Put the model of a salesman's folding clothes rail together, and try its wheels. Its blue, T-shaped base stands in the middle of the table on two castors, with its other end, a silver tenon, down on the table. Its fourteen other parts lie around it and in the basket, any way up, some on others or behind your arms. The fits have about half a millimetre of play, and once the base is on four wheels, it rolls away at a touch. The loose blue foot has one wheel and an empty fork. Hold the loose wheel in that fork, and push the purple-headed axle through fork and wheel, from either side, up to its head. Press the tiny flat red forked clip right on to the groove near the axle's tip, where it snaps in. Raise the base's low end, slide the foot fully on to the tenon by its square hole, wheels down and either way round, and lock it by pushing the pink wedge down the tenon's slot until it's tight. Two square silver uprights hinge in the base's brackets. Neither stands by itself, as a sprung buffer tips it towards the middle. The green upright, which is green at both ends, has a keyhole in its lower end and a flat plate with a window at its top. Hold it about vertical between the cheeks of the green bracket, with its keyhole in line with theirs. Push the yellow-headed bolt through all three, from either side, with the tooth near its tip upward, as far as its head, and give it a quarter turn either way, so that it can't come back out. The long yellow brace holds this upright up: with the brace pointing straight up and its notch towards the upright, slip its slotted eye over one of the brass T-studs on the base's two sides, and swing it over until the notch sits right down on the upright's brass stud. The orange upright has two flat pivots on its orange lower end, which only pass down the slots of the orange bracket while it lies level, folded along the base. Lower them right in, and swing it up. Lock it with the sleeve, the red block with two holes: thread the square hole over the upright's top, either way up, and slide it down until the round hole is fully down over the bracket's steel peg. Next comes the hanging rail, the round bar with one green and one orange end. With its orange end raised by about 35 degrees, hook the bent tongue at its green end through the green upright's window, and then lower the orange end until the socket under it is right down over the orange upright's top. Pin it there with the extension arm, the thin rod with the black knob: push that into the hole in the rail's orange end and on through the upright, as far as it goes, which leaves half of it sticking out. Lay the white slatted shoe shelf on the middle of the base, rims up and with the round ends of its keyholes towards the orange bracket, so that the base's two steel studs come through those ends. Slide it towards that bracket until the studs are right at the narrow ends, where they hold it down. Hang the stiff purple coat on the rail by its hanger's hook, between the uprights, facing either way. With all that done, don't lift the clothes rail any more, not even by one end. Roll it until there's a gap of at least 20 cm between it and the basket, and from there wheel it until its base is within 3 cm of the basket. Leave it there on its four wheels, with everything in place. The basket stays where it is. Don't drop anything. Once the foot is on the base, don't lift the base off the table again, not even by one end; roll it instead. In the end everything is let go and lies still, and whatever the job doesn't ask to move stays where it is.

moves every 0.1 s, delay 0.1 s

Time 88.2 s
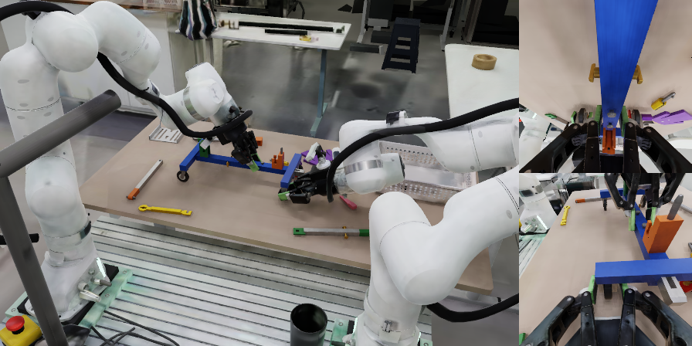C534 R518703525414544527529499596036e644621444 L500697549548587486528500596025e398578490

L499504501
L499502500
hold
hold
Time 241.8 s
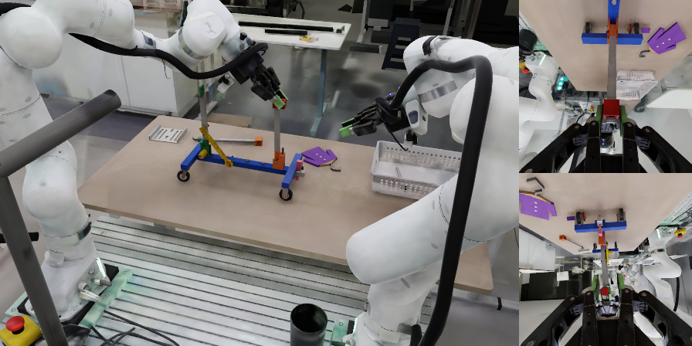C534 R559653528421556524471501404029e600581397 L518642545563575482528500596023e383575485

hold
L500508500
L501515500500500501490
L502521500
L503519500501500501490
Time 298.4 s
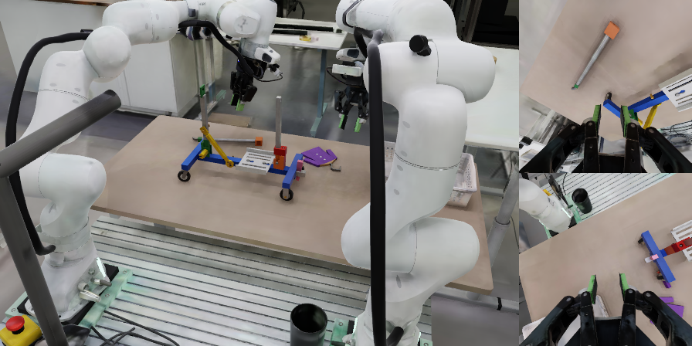C534 R563654531474584453421509561037e577580446 L482668595471595492545506411030e405604533

L500507514497518506500
L498510516497518505500
L498518516498518505500
L498524515498517506500
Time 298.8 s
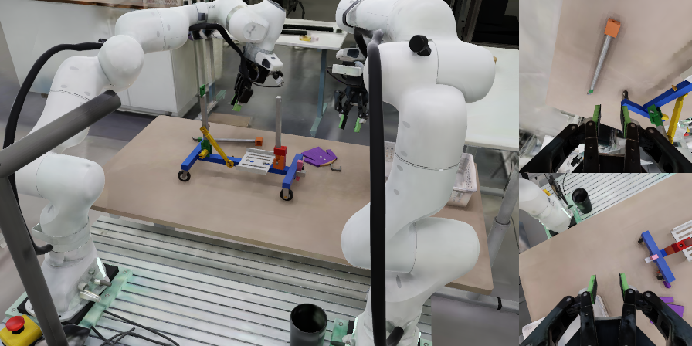C534 R563654531474584453421509561037e577580446 L481672602462592497519505402030e412610535

L500530512498513505500
L501531509499509504500
L501517506500505501500
L501513504500505501500
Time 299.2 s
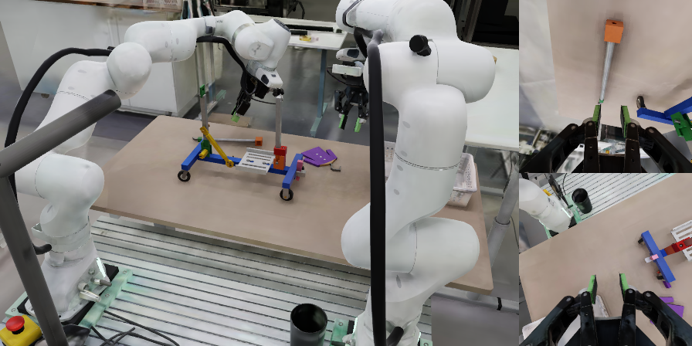C534 R563654531474584453421509561037e577580446 L480684606455590501503503400030e414616538

L501514503499505502500
L501520504499505502500
L503514503500503501500
L502506503500503501500
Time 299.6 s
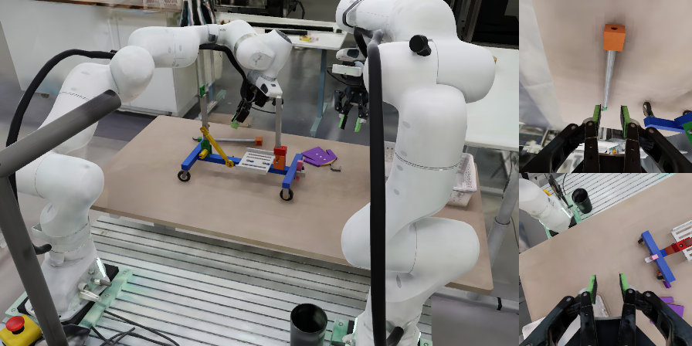C534 R563654531474584453421509561037e577580446 L479691608453588502498501400030e415619539

L501504501500503501500
L502509501500503501500
L502509502
L502506502500503500500
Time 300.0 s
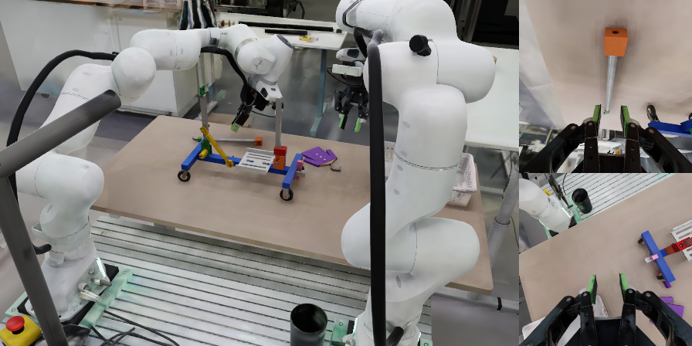C534 R563654531474584453421509561037e577580446 L479695609452588504495501400030e416620539

L502505501
L501506501500502501500
L501506501
L502503500
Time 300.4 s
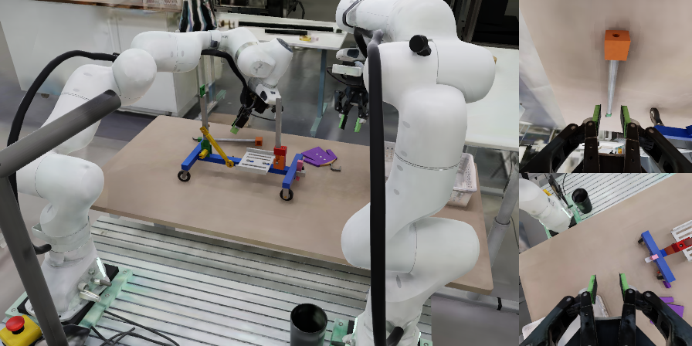C534 R563654531474584453421509561037e577580446 L479697610452587504493501400030e416621540

L503498499
L503497500
L502498499
L502499499
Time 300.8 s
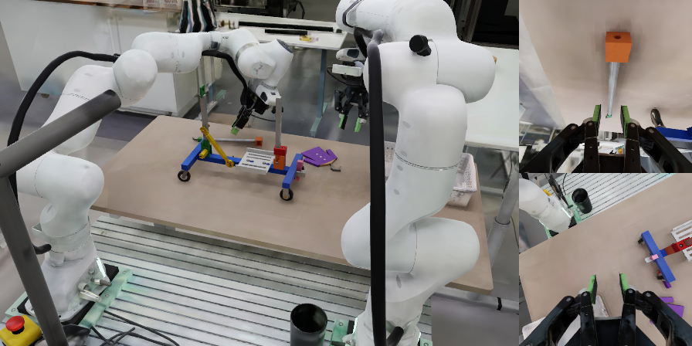C534 R563654531474584453421509561037e577580446 L479698610452587504492501400030e416621540

hold
hold
hold
hold
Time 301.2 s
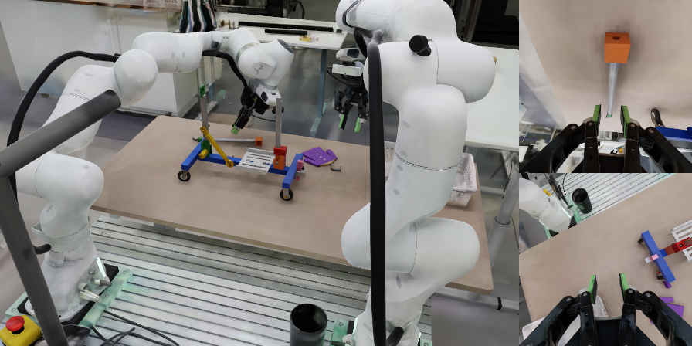C534 R563654531474584453421509561037e577580446 L479697610451587505492501400030e416621540

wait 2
L497509500499501500500
L494516501
L494515501
L496511501
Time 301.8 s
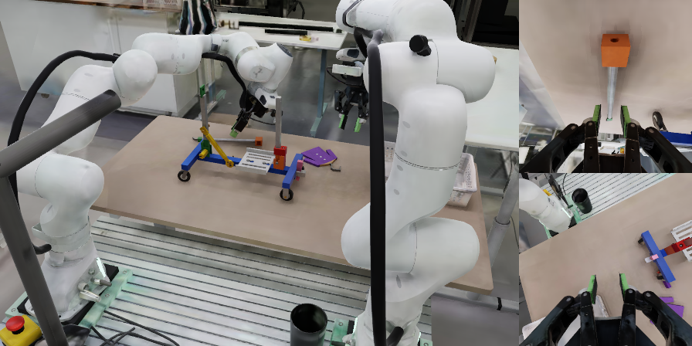C534 R563654531474584453421509561037e577580446 L478701610451587504491500400030e415621540

L497508499
L497510499
L496509501
L497505501
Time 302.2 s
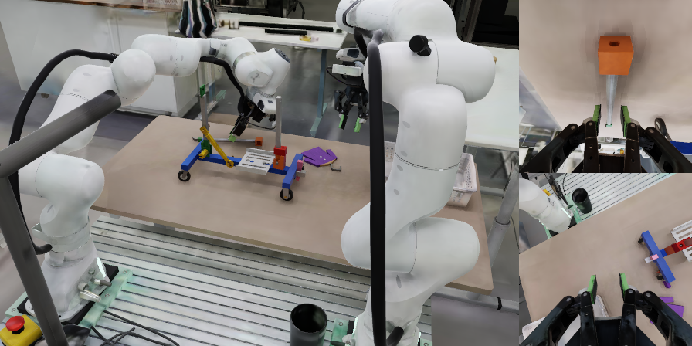C534 R563654531474584453421509561037e577580446 L476705610451587504491500400030e414622541

L498505500
L497506500
L496507501
L496505501
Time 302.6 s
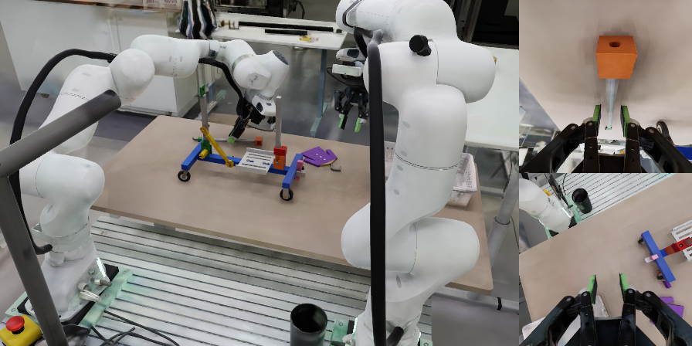C534 R563654531474584453421509561037e577580446 L475707610451587504491500400030e413622542

L499502501
hold
hold
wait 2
L500500500500500500470
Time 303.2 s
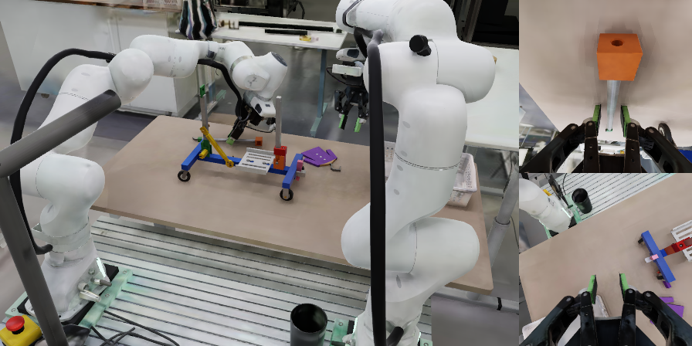C534 R563654531474584453421509561037e577580446 L475708610452587504491500400030e412622542

L500500500500500500470
L499500500500500500473
L499501500500500500482
L499501500500500500487
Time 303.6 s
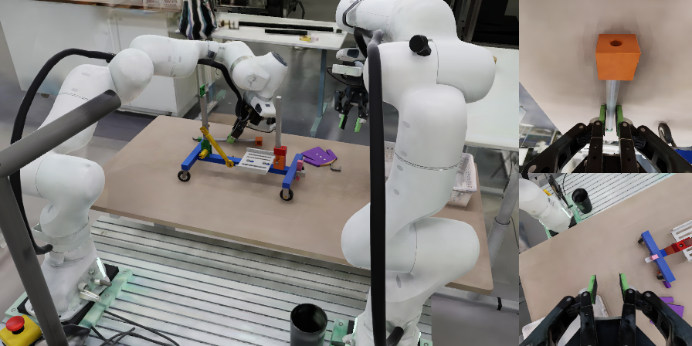C534 R563654531474584453421509561037e577580446 L475708610452587504491500400013e412622542

L500501500500500500488
L500501500500500500488
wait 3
L502488499
L503476499
L504457496502500499490
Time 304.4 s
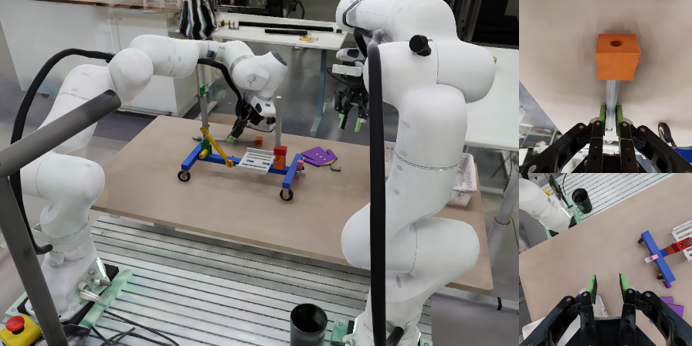C534 R563654531474584453421509561037e577580446 L475706610452587504491500400013e412620542

L504447492504499498490
L503443488505499497490
L501445488505498497490
L501446488505498497490
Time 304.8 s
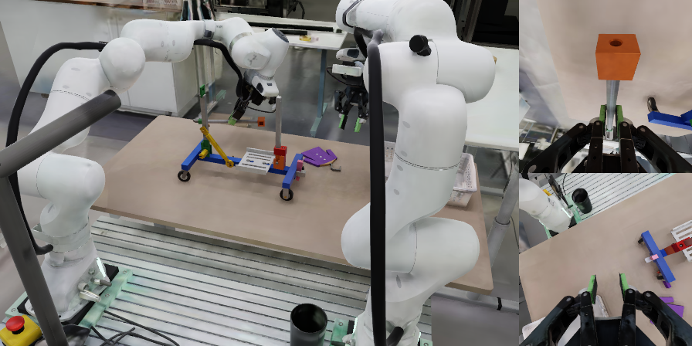C534 R563654531474584453421509561037e577580446 L477685607455589510492507401013e410611536

L502446487505499497490
L503445487505499497490
L502445488505498497490
L503445488505498497490
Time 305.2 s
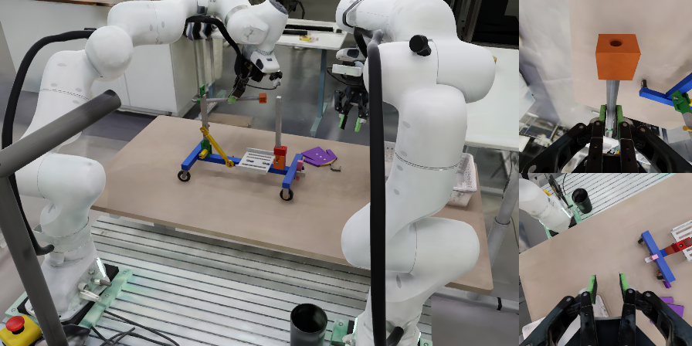C534 R563654531474584453421509561037e577580446 L478662603458589516495516401013e407601529

L503445488505499497490
L503444487505499497490
L503445488505498497490
L504445488505498497490
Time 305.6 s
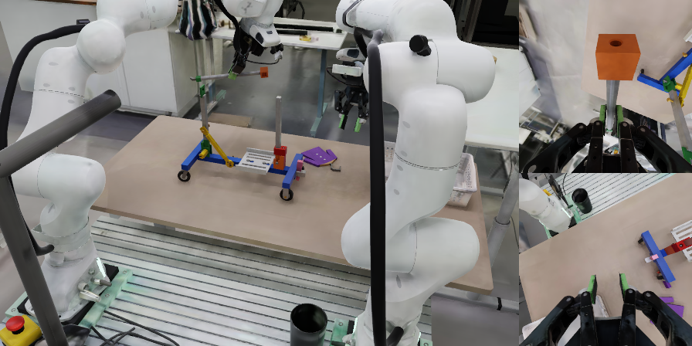C534 R563654531474584453421509561037e577580446 L480640599462590523498524403013e406595522

L504445487505498497490
L505449483509498495490
L506454480513497493490
L505469478516497492490
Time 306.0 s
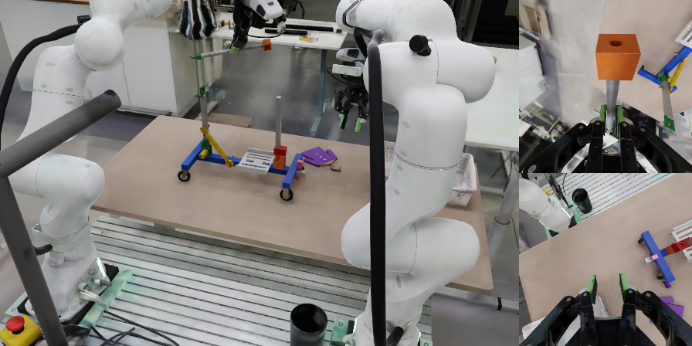C534 R563654531474584453421509561037e577580446 L482618593467589532504535406013e407591515

L504481478516496492490
L504493481516496491490
L505494480516496491490
L504496480517496491490
